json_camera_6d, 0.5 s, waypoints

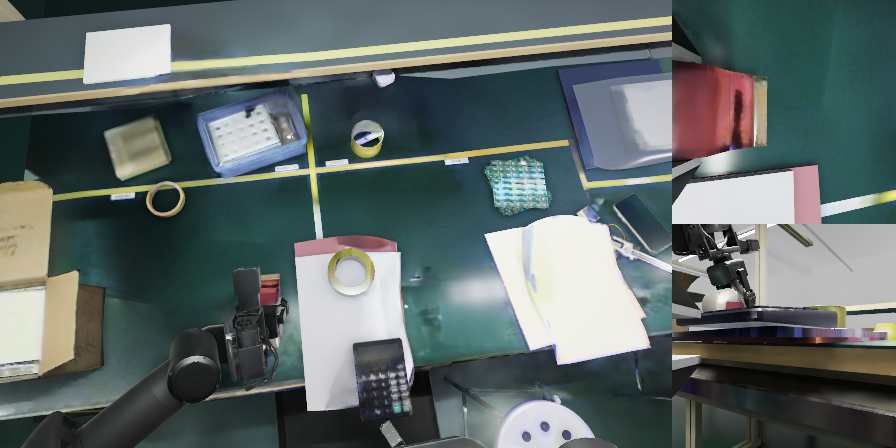R 116 453 856, -58 -78 24, 0 29 96, 29. L -159 180 867, -5 -15 99, 100 -9 4, 67. Camera 960, 0 -30 -95
{"right": {"position": [0.116, 0.453, 0.856], "rotation": [0.818, -0.551, 0.168, -0.001, 0.291, 0.957], "gripper": 0.029}, "left": {"position": [-0.159, 0.180, 0.867], "rotation": [-0.083, -0.984, -0.159, 0.995, -0.090, 0.038], "gripper": 0.067}}

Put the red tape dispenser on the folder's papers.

{"right": {"position": [0.116, 0.453, 0.856], "rotation": [0.818, -0.550, 0.169, 0.000, 0.293, 0.956], "gripper": 0.030}, "left": {"position": [-0.057, 0.232, 0.857], "rotation": [-0.095, -0.983, -0.155, 0.995, -0.100, 0.025], "gripper": 0.026}}
